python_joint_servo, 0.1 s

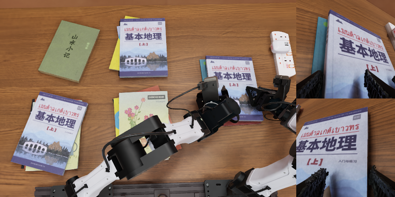R joints -39 106 38 11 -49 -17, 345 -366 40, 77 35 -53, 11 -90 -43, 53. L joints -64 133 82 14 -35 -56, 345 -219 53, 80 -33 -49, -7 -88 48, 53. Camera 32 35 897, 32 -1 -95, -3 -100 0
right.servo_j([-0.676, 1.849, 0.656, 0.191, -0.860, -0.303])
right.gripper.move(0.053)
left.servo_j([-1.124, 2.325, 1.437, 0.253, -0.619, -0.969])
left.gripper.move(0.053)

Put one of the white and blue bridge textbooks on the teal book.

right.servo_j([-0.650, 1.893, 0.631, 0.205, -1.016, -0.305])
right.gripper.move(0.052)
left.servo_j([-1.139, 2.342, 1.449, 0.300, -0.479, -0.951])
left.gripper.move(0.052)
